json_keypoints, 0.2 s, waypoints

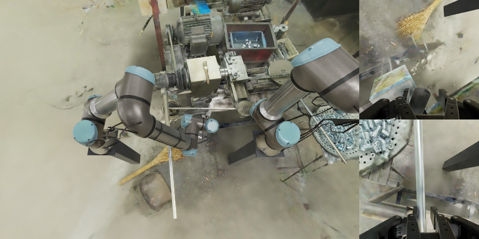R 293 -726 826, 0 0 -100, -35 94 1, 26. L 172 -69 670, 37 24 -89, 20 92 34, 56. Camera -237 12 1846, 34 2 -94, 1 -100 -2
{"right": {"points": [293.6, -726.2, 945.6, 301.5, -747.4, 825.5, 285.1, -704.0, 825.7]}, "left": {"points": [127.0, -98.4, 776.8, 179.8, -34.3, 682.2, 164.3, -103.9, 656.8]}}

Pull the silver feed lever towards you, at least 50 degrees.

{"right": {"points": [291.2, -717.9, 945.8, 298.1, -739.2, 825.7, 283.7, -695.6, 825.9]}, "left": {"points": [127.1, -98.4, 776.9, 179.8, -34.4, 682.3, 164.4, -103.8, 656.9]}}
